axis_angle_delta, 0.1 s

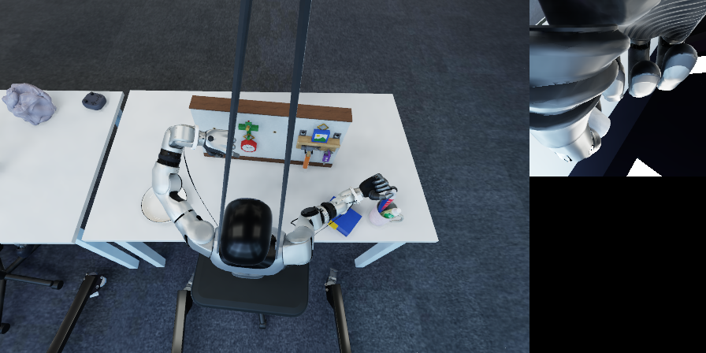R 251 -473 212, -62 -70 36, 74 -67 -1, 16, tips -41 78 127, -38 107 127, -32 75 77, -47 78 73, -57 81 60. L 270 96 333, 7 -14 -99, 1 -99 14, 39, tips 12 72 133, 10 124 131, 14 81 76, 29 84 75, 42 84 66. Camera -196 -47 1057, 48 3 -88, 9 -100 2

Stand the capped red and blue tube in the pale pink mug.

right position: 0.1 0.1 -0.8; rotation: 0.96 -0.18 -0.23 0.3; gripper: 0.0; thumb: 0.0 0.0 0.0; index: 0.0 0.0 0.0; little: 0.0 0.0 0.0
left gripper: 4.2; thumb: 0.0 0.1 0.0; index: 0.0 -0.1 0.0
